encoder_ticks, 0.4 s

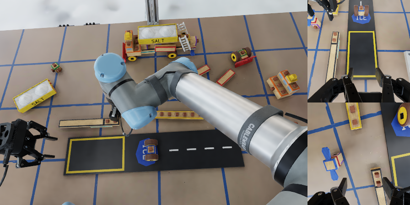R joints 124 -61 90 -128 -87 -223, 489 134 105, 7 14 -99, -98 22 -4, 76. L joints -50 -70 -132 -87 68 133, 330 345 162, 0 -48 -88, -100 -1 0, 54. Camera 197 -27 807, 40 4 -92, -3 -100 -6
3459,1357,3071,594,1062,-489,76,1480,1247,549,1060,2825,3558,54

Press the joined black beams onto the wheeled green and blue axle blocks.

3552,1488,2917,707,1011,-539,75,1480,1247,549,1060,2825,3558,54
